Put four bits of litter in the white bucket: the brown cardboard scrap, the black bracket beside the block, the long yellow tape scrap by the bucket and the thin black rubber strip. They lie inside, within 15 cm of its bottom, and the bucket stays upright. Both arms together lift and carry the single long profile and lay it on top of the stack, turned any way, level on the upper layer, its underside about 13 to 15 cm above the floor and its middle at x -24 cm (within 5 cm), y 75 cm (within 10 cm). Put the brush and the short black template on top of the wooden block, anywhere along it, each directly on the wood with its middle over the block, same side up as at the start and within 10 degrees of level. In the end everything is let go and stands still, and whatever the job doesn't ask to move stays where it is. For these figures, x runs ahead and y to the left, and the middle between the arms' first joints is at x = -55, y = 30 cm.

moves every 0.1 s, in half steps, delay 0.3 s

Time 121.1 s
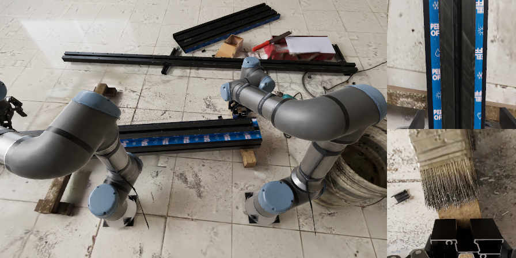C558 R558741414497597476599500487071 L315687367500600500493500600087

R491418512500506498500
R473408517504520494492
R455408522506534492492
R431438527513558487481
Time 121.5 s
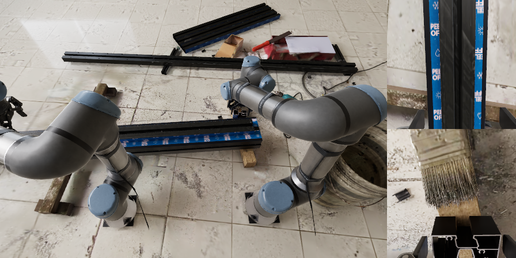C558 R558738414497597476599500487088 L315687367500600500493500600087

R410466532515578483481
R402498533519596481472
R398520535521608481476
R408538531523614483469
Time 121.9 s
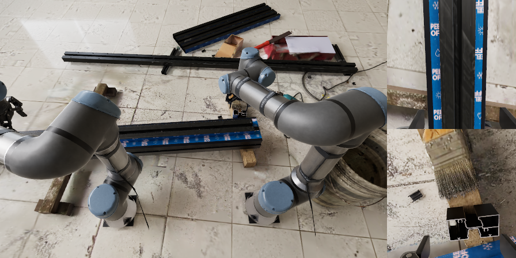C558 R553729416498598478597497474081 L315687367500600500493500600087

R421550526523618485475
R439558523523610487473
R453560518520602491479
R467556512516580495483
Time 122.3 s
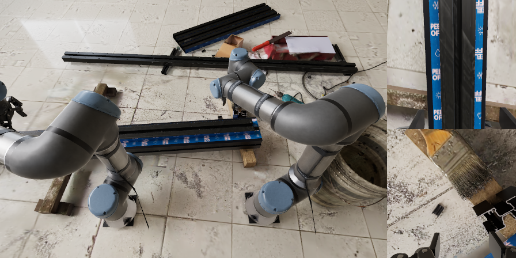C558 R542730421498599488576493436058 L315687367500600500493500600087

R480550509512560497489
R488536505508538498493
R494524504504522498500
R496514502502512500500
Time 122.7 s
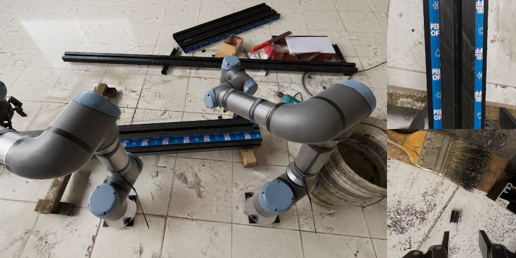C558 R536737423500600497543497410036 L315687367500600500493500600087

R498506500
hold
hold
hold
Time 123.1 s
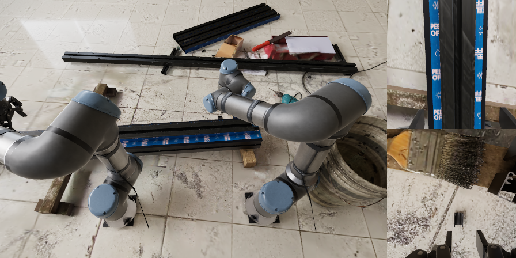C558 R535740423500600499531499405032 L315687367500600500493500600087

hold
R500508502
R500518502500502500500
R500540502500504500500
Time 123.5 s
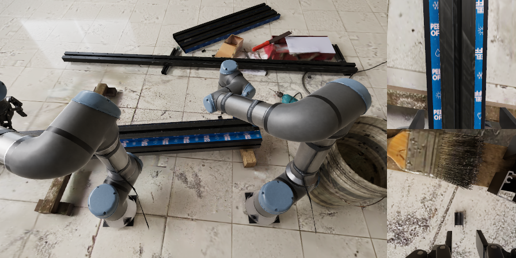C558 R534741423500600500530500405032 L315687367500600500493500600087

R500560504500506500500
R500576504500508500500
R500588504500508500500
R500582502500506498500
R500574502
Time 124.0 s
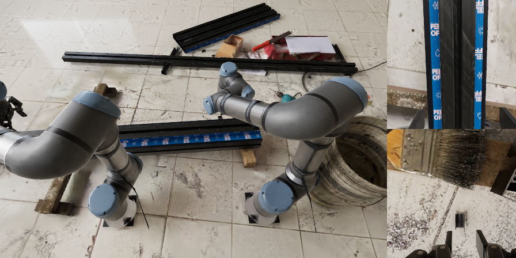C558 R534745424500600500529500404032 L315687367500600500493500600087

R502554500
R502538500
R502522500
R502512500
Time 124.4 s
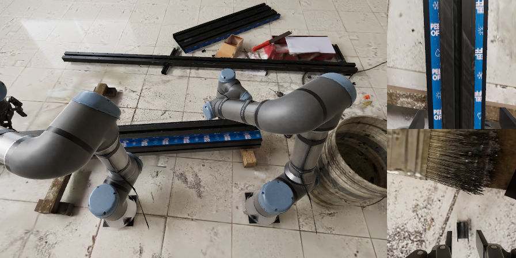C558 R534754424500600500526500403032 L315687367500600500493500600087

R500506500500500500468
R500502500500500500468
R500500500500500500468
hold
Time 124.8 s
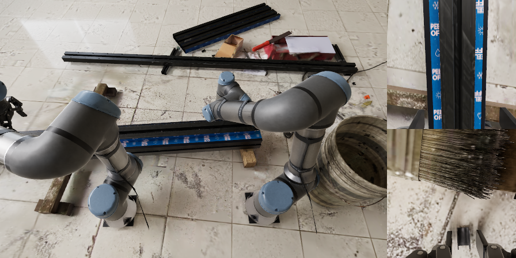C558 R534758424500600500526499403032 L315687367500600500493500600087

R500500500500500500477
R500500500500500500485
R500500500500500500485
R500486500500500500485
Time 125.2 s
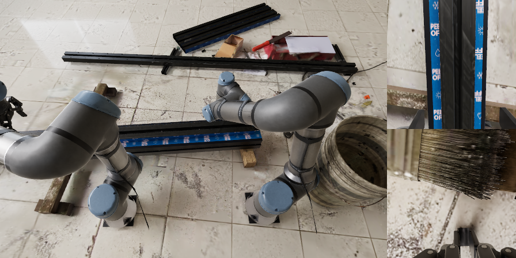C558 R534758424500600500526500403015 L315687367500600500493500600087

R500472500
R504434496
R506398496502496502490
R518356491500494502490
R531326486500490502490
R553306479500484502490
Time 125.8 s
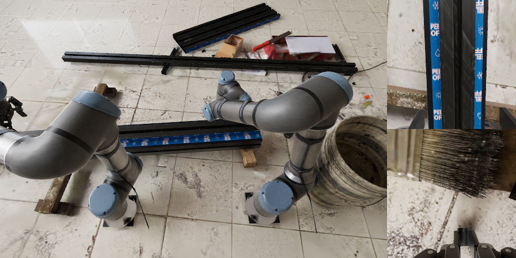C558 R534755424501600499526499403015 L315687367500600500493500600087

R572296470500480502490
R596298461500472504490
R616302454498468504490
R635310447498462504490
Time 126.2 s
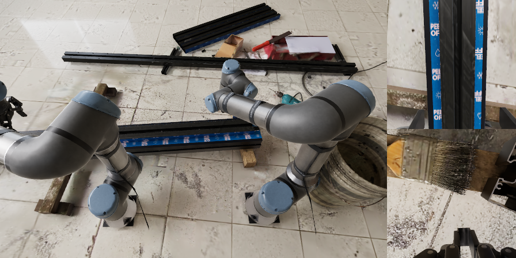C558 R538736422500600499530499405015 L315687367500600500493500600087

R649316441498458506490
R660324434498456506490
R666330428498454506490
R668338420500452506490
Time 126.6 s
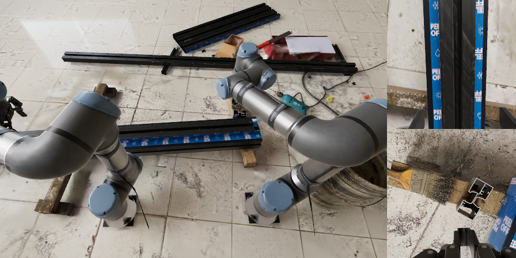C558 R550713417499600498542499409015 L315687367500600500493500600087

R671344412500450508490
R671352400500448508490
R672358392500446508490
R672368380500444508490
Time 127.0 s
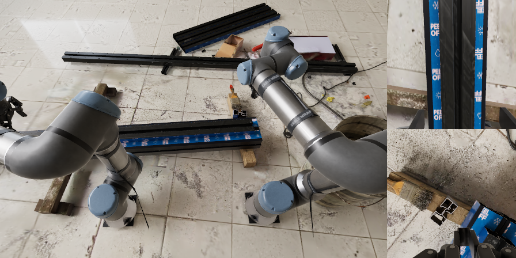C558 R570693409497600497558499419015 L315687367500600500493500600087

R673378370500444508490
R671390358499442510490
R668402350499442510490
R664416338501440510490
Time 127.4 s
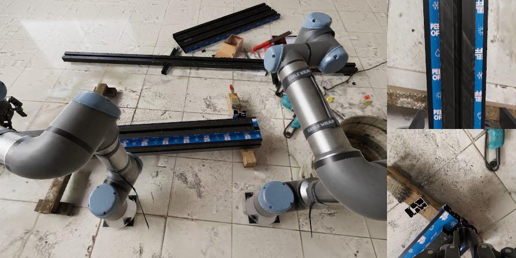C558 R591676397494600495575501434015 L315687367500600500493500600087

R661428330501440510490
R655442320501440510490
R652454313501440510490
R646470305503442512490
